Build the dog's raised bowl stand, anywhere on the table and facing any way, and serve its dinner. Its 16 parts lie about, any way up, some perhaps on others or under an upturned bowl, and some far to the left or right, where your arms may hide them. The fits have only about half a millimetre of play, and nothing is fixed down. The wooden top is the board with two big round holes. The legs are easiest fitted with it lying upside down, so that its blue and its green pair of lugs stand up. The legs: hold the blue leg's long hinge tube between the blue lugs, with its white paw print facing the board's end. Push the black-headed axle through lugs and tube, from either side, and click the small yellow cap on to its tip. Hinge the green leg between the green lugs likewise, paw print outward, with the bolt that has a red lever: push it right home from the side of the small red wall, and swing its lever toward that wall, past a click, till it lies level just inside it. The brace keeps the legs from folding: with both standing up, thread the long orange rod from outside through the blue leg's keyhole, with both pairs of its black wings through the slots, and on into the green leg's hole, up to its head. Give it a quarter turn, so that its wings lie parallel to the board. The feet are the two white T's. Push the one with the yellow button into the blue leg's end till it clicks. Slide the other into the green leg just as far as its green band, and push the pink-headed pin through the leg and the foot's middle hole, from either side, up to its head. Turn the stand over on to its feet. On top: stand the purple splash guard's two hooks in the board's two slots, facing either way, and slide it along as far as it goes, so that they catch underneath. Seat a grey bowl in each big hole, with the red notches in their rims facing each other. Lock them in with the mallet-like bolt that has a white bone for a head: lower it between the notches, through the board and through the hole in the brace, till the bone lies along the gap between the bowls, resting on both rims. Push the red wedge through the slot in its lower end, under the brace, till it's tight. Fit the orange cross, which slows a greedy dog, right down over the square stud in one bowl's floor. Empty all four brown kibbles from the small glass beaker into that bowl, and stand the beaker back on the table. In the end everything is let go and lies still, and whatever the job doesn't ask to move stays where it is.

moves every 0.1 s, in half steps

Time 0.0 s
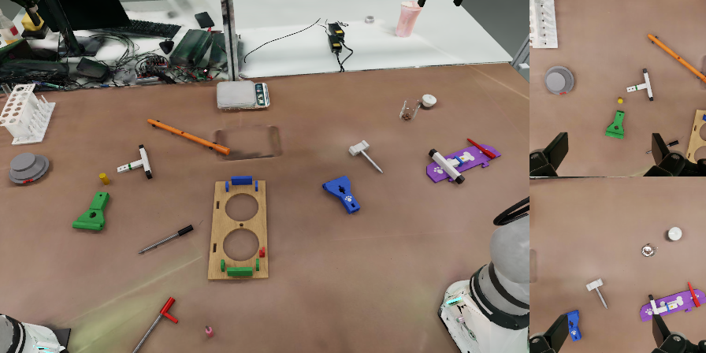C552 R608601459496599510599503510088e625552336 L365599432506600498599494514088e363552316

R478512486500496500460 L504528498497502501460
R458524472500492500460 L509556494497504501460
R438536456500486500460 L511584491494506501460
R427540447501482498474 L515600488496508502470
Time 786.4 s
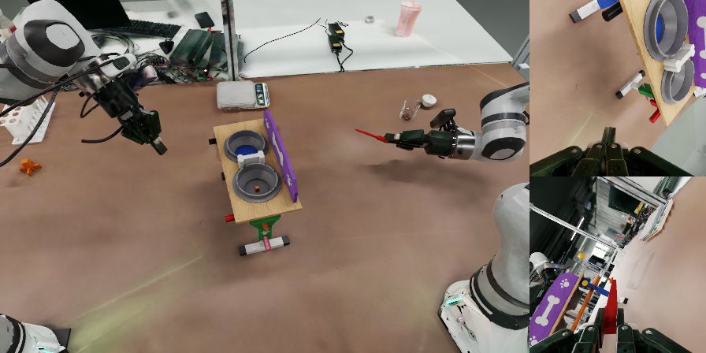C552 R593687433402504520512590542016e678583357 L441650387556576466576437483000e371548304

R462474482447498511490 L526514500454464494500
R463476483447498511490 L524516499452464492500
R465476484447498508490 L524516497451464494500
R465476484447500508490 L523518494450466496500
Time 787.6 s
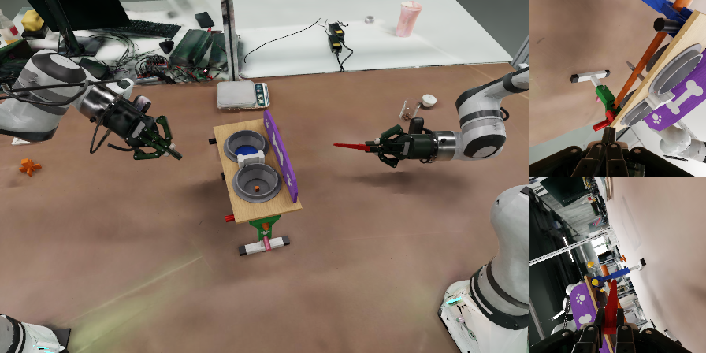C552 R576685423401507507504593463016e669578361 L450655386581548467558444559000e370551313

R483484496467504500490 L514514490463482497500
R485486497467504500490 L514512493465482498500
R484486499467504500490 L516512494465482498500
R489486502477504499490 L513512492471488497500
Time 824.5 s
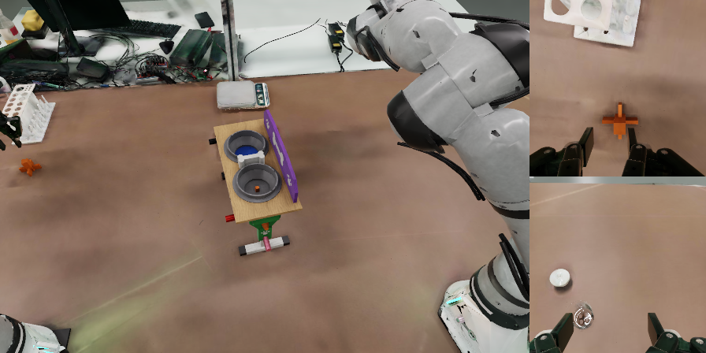C552 R625660470562578497505492400080e575584355 L307691431499600500595501530040e349563335

R463564516514474468500e418572460 L509498489
R458568513515474467500e414580455 L508496491
R457562510517476468500 L504496493
R457566510517476468500 L502496494
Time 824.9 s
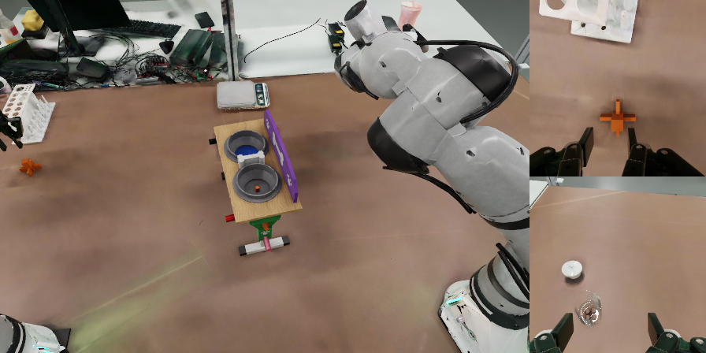C552 R621672473570570508518493402080e567592352 L308691430500600500595500530040e349563334

R458568513520478470500 L501496496
R460568514522478471500
R469570518522478471500e436606460
R478564519522480471500e442608464
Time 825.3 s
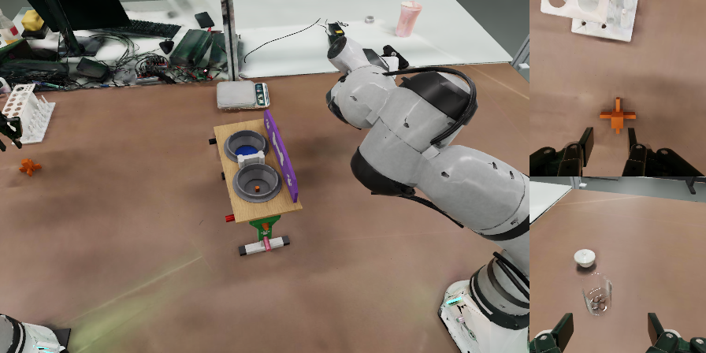C552 R617685474576562520530495405080e560602349 L308690429500600500595500530040e349563334

R487554520522482474500
R488542518522486478500
R487522516518490483500
R494506513517494489500
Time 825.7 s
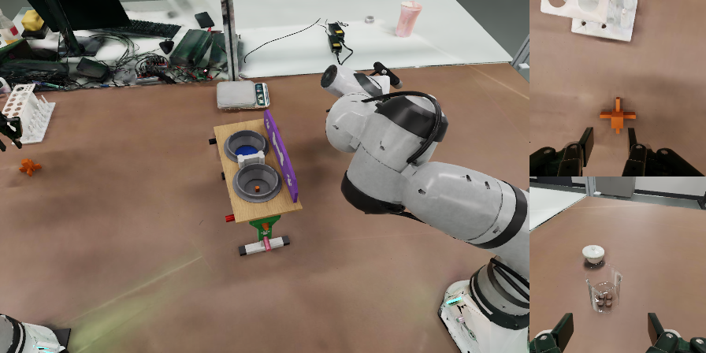C552 R617695476579554528536495407080e556613348 L308690429500600500595500530040e349563334

R498496513516496494500
R499492512515498496500
R502492511514498497500
R504494512514500497500
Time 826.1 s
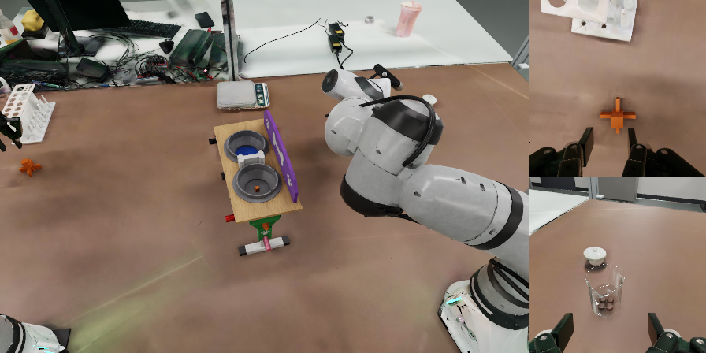C552 R619696477580553529537495407080e556615349 L308690429500600500595500530040e349563334

R504498512514500497500
R503498514514500497500
R501498513514498497500
R495496511514498497500
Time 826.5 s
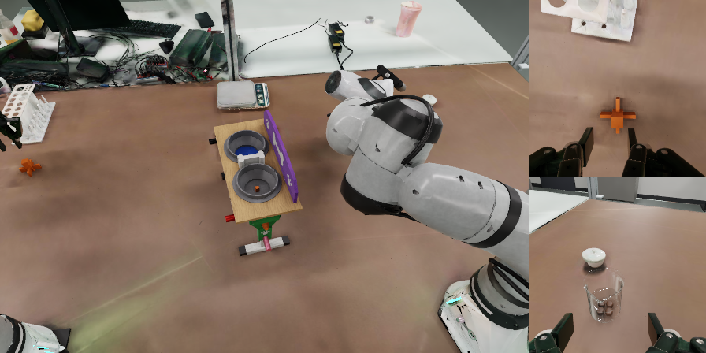C552 R622697478580552529537495407080e556616350 L308690429500600500595500530040e349563334

R489492509514498497500
R486490507513500499500
R484488506513500499500
R484488506513500499500e484524480
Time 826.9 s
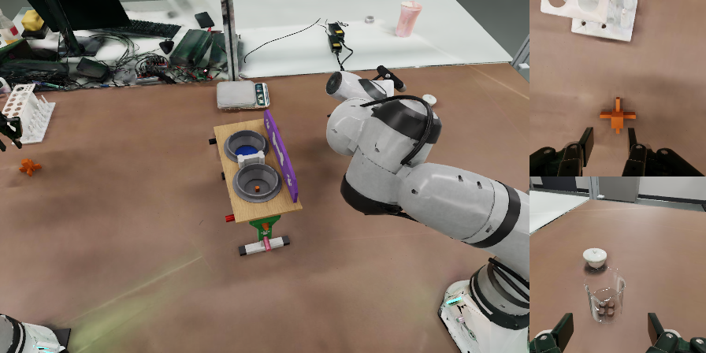C552 R622698479580552531538496408080e556617350 L308690429500600500595500530040e349563334

R485488504511500498500
R489488502509500497500
R494488501507500497500
R500492500
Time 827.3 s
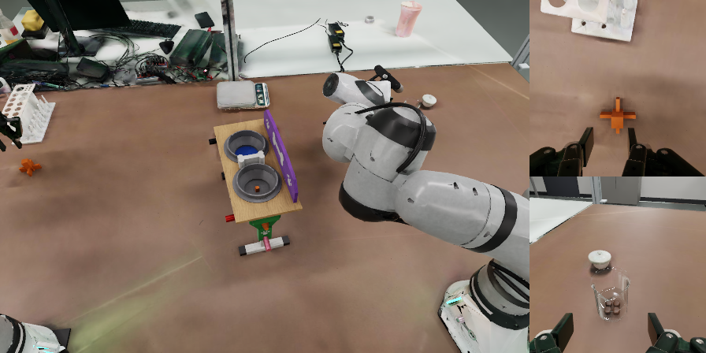C552 R620696480580550533538500408080e555619348 L308690429500600500595500530040e349563334

R504496498
R508500496
R506502494
R503502495
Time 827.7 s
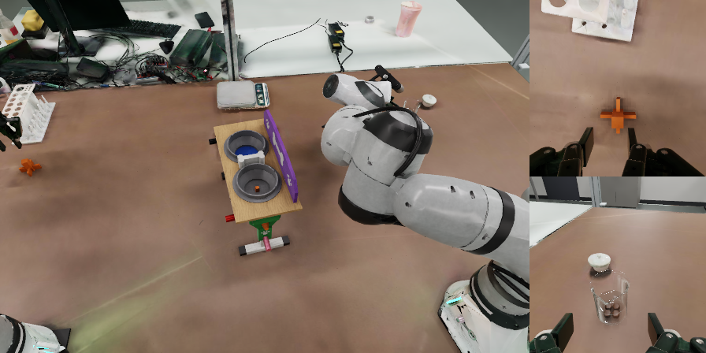C552 R621696480580549533538501407080e554620348 L308690429500600500595500530040e349563334

L501502503
L501502503
R497502498 L501502503
R497502498
R497502498
R497502498 L499500504
R497502498 L499500504
R497502498 L499500504
R497502498 L499500504
R497502498 L499500504
hold
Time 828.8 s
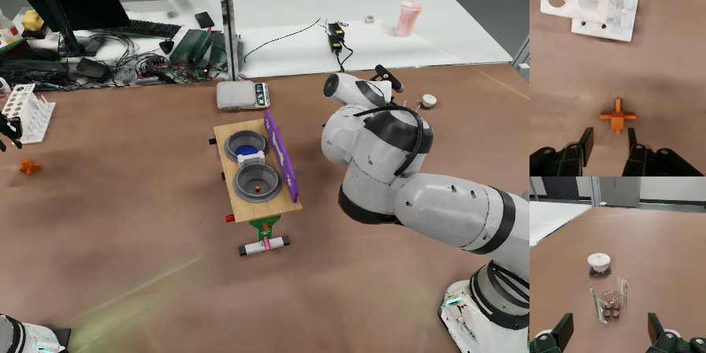C552 R620696480580550533538501407080e554620348 L308690430500600500595500530040e349563334

R499504497
R501504498
hold
hold
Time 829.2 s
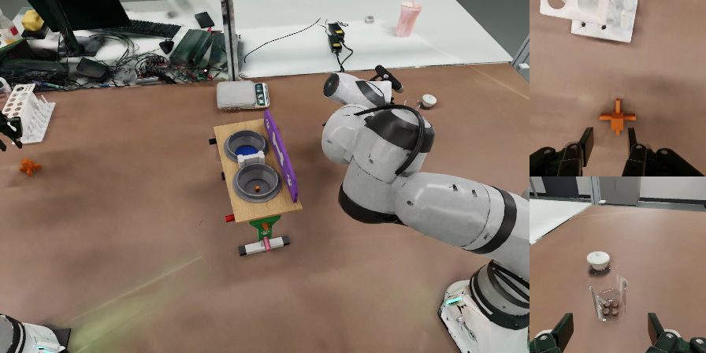C552 R620696479580550533538500407080e555619348 L308690430500600500595500530040e349563334

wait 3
R521512512 L505524496
R541526522 L509548494498502499500
R554534531498500499500 L513566492
R556536535 L515572488
